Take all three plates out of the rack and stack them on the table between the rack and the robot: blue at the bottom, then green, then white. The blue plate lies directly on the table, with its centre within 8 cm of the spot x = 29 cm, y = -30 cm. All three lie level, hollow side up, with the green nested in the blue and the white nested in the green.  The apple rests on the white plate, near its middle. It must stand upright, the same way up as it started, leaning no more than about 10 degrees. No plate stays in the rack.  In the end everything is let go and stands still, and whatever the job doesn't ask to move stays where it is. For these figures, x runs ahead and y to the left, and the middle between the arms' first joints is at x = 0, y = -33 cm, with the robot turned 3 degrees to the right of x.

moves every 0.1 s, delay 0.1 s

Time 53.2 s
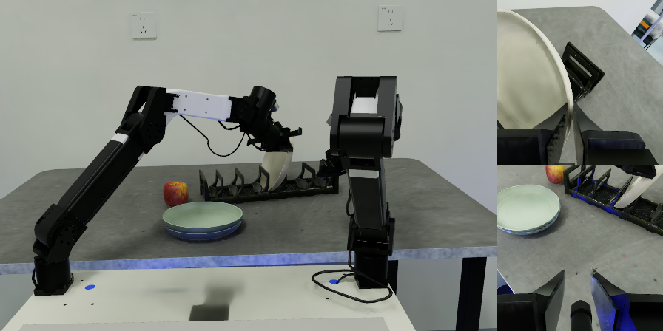C515 R540577512442562553568500573026 L527579578558556559580475446005

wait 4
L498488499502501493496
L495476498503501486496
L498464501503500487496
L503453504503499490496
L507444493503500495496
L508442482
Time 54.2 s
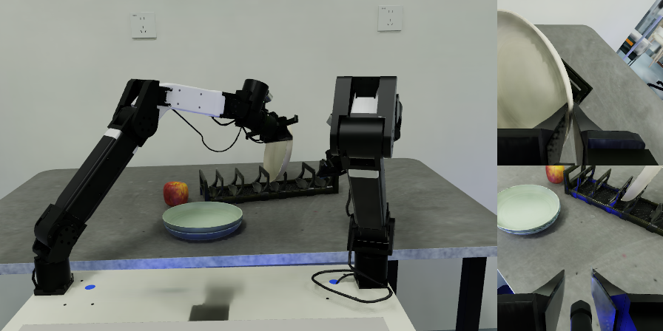C515 R540577512442562553568500573026 L528568578565546561576466444002

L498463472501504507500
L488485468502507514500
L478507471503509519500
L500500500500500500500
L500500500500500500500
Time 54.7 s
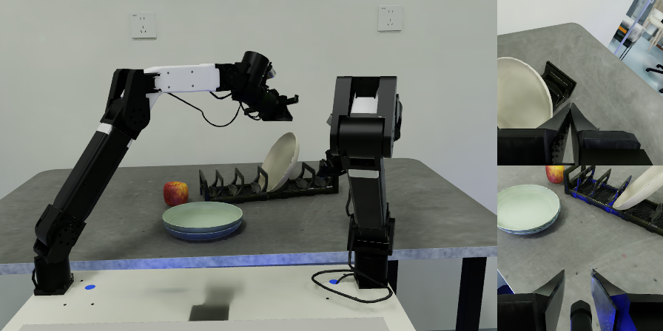C515 R540577512442562553568500573026 L527555567565550557574476437000

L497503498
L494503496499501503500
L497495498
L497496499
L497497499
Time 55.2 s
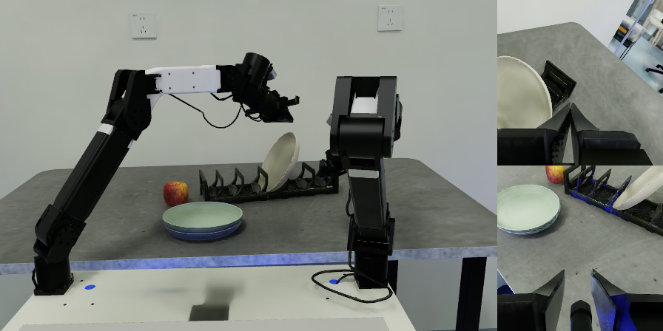C515 R540577512442562553568500573026 L527556567565551556574476437000

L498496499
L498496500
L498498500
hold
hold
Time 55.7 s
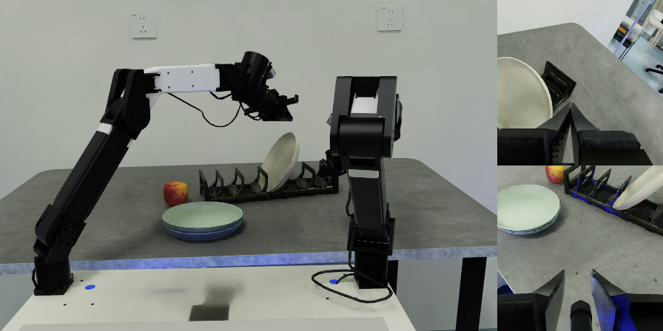C515 R540577512442562553568500573026 L527555567565551556574476437000

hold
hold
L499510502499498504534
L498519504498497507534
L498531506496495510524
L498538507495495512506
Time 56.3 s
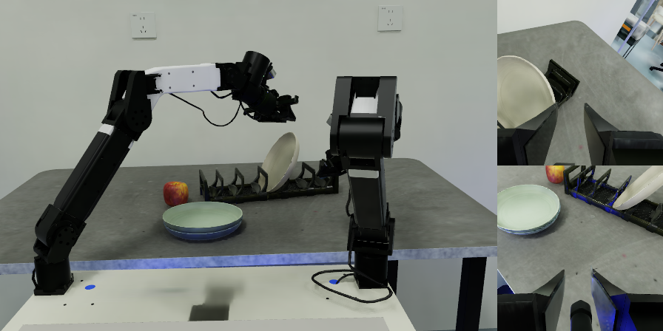C515 R540577512442562553568500573026 L526558567562554557576478439030

L498534506495495510500
L499526506496496508500
L502520506498497505500
L502519505498498504500
L502517504498498504500
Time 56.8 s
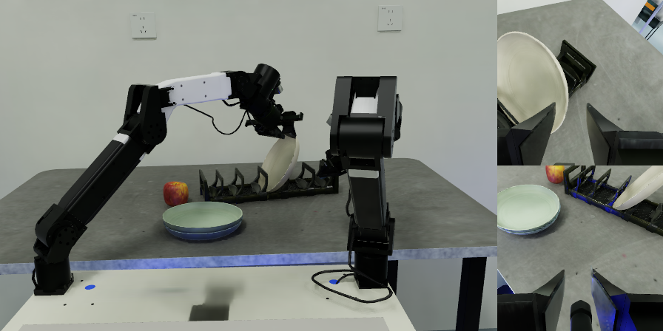C515 R540577512442562553568500573026 L526569570552564557581485443033

L501515504498498503500
L501514503499498503500
L501513503499498503500
L501513504499498503500
L501514503498498503500
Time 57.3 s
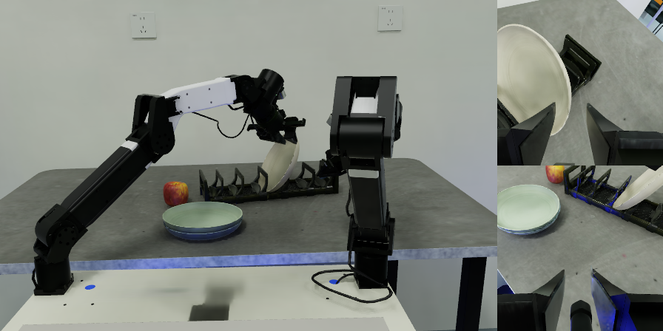C515 R540577512442562553568500573026 L526572572549566557582487445033

L500512501498498502500
L499510500
L500506501
L500505501
L500506501
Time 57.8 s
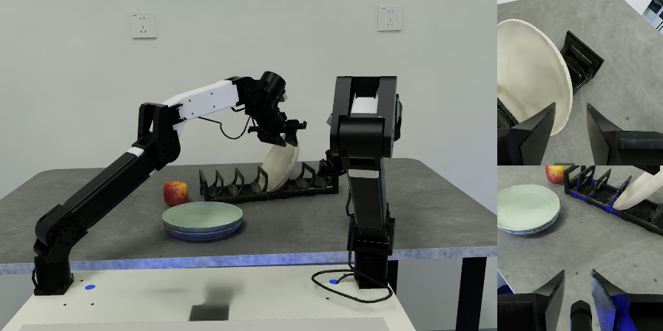C515 R540577512442562553568500573026 L527574572548568556583487445033

L500507501
L501505500
L501503500
hold
hold
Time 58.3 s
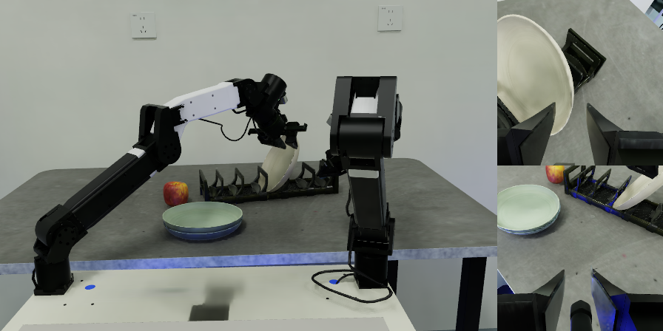C515 R540577512442562553568500573026 L527576572547568556583487446033

hold
L503507503504502501500
L505514505506504501500
L507509507509505500500
L506494507508503498500
L505492506507502498500
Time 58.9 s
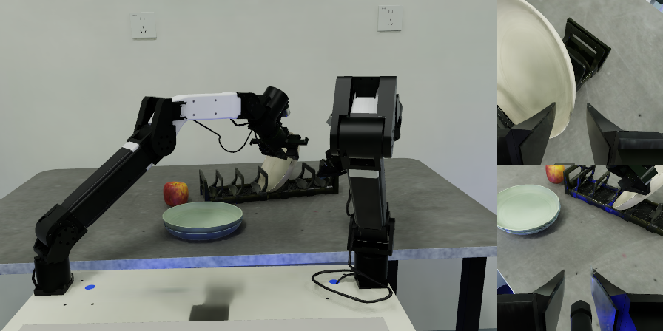C515 R540577512442562553568500573026 L528584574546567557582492443033

L504496504506503499500
L504500504505503500500
L504499504505503500500
L503499504505502499500
L503502503504502500500
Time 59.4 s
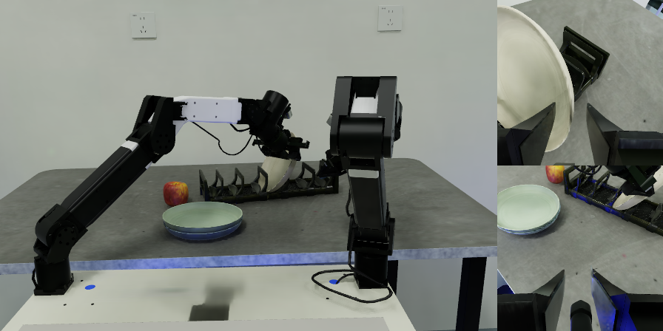C515 R540577512442562553568500573026 L529585575548564560580496440033

L503498503504502500500
L502494503504502499500
L501496502
L501495501
L501492501
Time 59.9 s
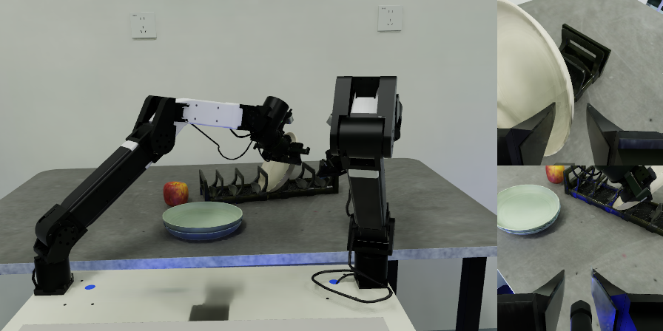C515 R540577512442562553568500573026 L530588576549562561579499438033

L501492501
L501493501
L500494501
L500495500
L500498500
hold
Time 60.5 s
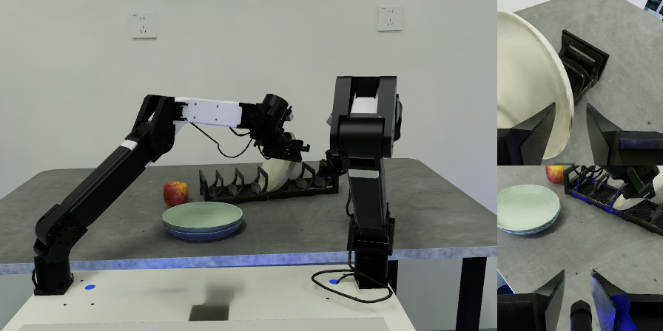C515 R540577512442562553568500573026 L530585576550561562578499438033

hold
hold
L500501500500500500467
L500501500500500500467
L500500500500500500481
L500499500500499500495
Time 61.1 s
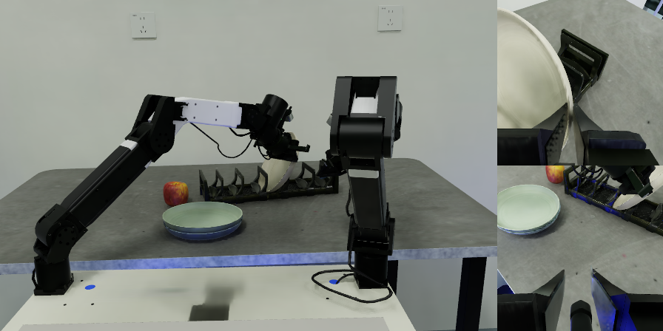C515 R540577512442562553568500573026 L530586576550561561578499438005

L500500500500499500495
L499499501500499500495
L500499501
hold
hold
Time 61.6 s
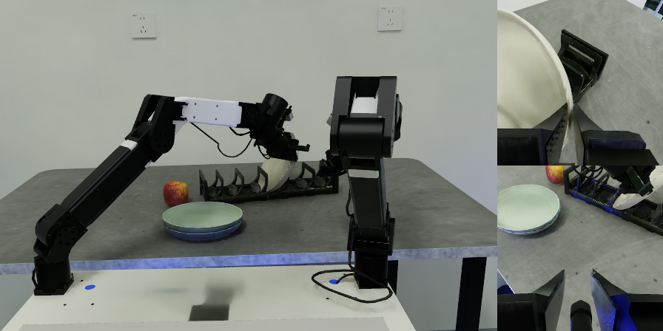C515 R540577512442562553568500573026 L530585576550561562578499438005

L500502500
L500502500
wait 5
L501488500502500493496
L502475500503500486496
L502460500504501481496
L501448500505501479496
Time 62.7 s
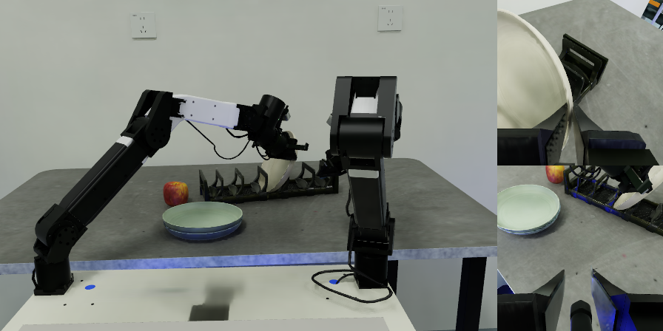C515 R540577512442562553568500573026 L530583576554556563579493439005

L503438493505501483496
L505434485504501488496
L498451474504505498496
L489469467504507506496
L488486477502506507496
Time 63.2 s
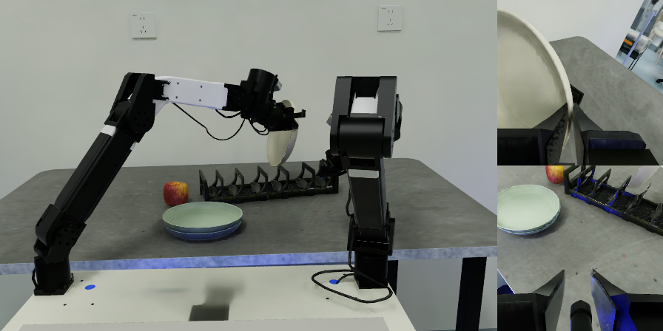C515 R540577512442562553568500573026 L530560570563542565576485436005

L485500480502507510496
L479511477503509514496
L485506483503508511496
L486502482504508510496
L481506477504510513496
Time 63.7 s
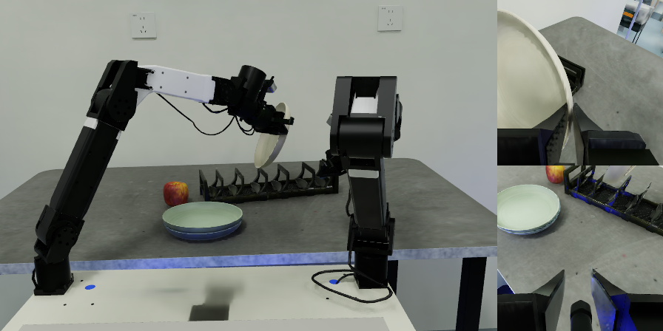C515 R540577512442562553568500573026 L522563561561552560571499429005

L486503482503508510496
L485503482503508510496
L480507477503509513496
L484503481503507510496
L484503482503507511496
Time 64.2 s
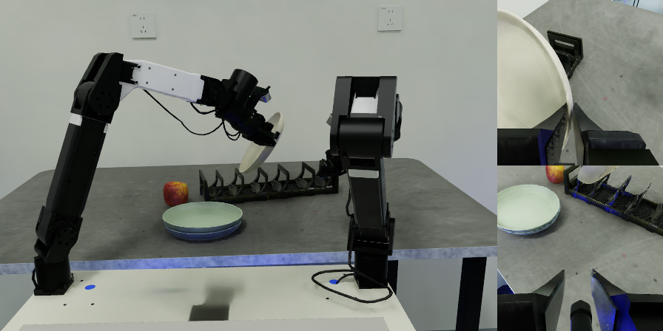C515 R540577512442562553568500573026 L514568552556562555561515422005

L478507479504508513496
L482505483503507511496
L482504483503508511496
L478506479504509513496
L482504482503507510496
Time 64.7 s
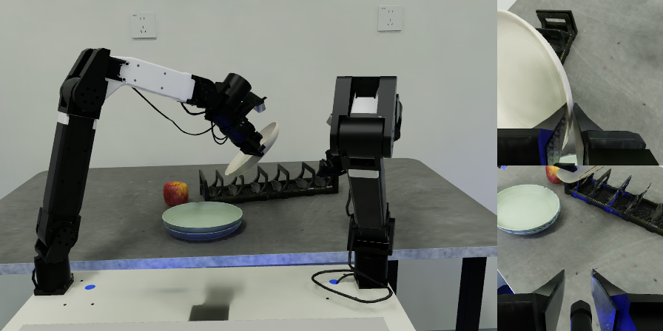C515 R540577512442562553568500573026 L505573544549570552548528417005

L481504482503507510496
L477507479503508513496
L481504482502507511496
L480505481503507511496
L475507479503508512496
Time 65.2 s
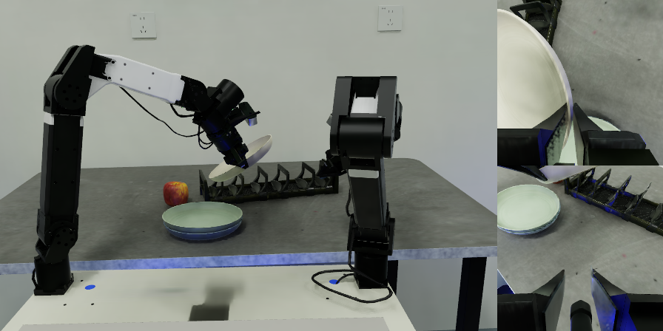C515 R540577512442562553568500573026 L496578535540577549532538413005

L480505482502507510496
L480505482502507511496
L475507479503507513496
L478505481503506511496
L478505482503507511496
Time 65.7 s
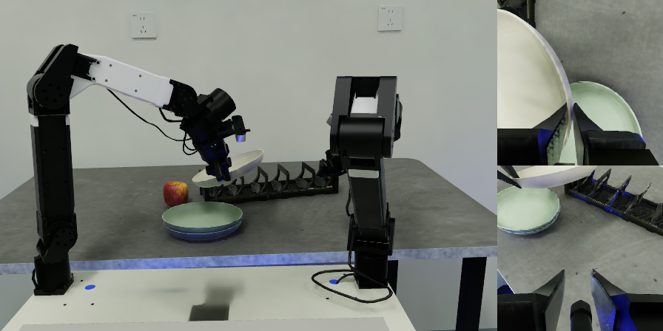C515 R540577512442562553568500573026 L486583526529583548514546412005

L475507480503508512496
L477506482502506511496
L477507482502506511496
L476507481502507511496
L477507481502507511496
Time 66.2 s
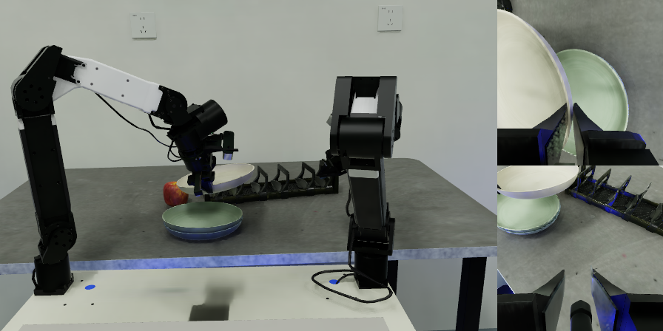C515 R540577512442562553568500573026 L475587517519585549496550414005

L482509487502505508496
L487510491501503505496
L491509493501502504496
L494505495501502502496
L495503496501502501496
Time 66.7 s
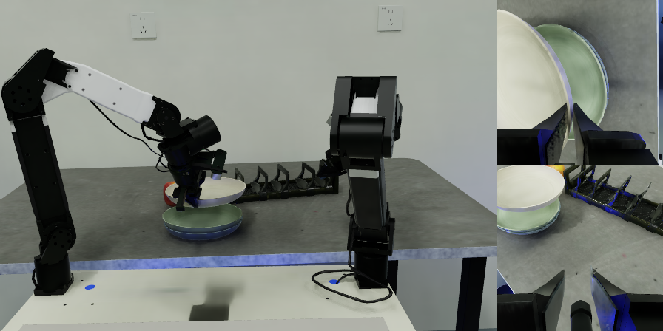C515 R540577512442562553568500573026 L469593511511586549484550415005

L496502496501501501496
L496502496
L496503497501501501496
L496503497
L497501497500501501496
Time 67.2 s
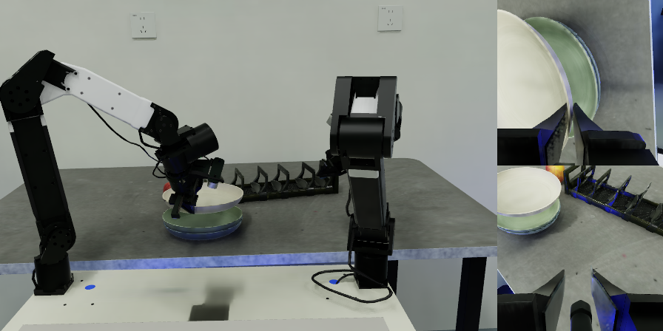C515 R540577512442562553568500573026 L467596510509586550481551416005

L498499498
L498498499
L498497499
L499497499
L499498499
L499497499
L499498499
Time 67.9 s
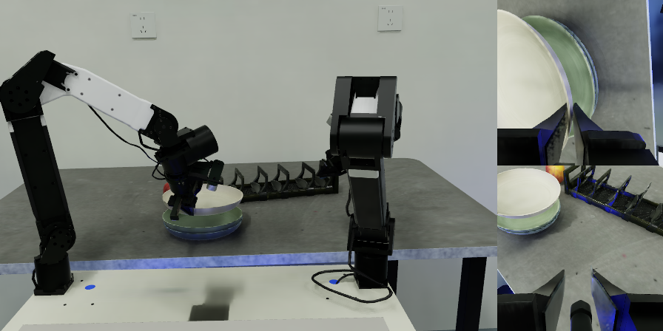C515 R540577512442562553568500573026 L466597509509586550480550416005

hold
hold
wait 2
L500504499501500499496
L501508499
L501510499
